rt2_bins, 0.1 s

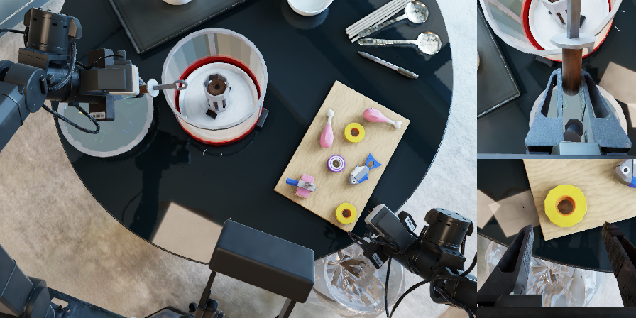R 340 -219 59, 26 58 -77, 91 -42 0, 59. L 407 271 228, 38 -51 -77, -91 -34 -22, 15. Camera 239 19 960, 15 6 -99, 34 -94 0

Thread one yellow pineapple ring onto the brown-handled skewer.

0 128 128 128 128 128 128 105 125 123 128 125 127 126 255
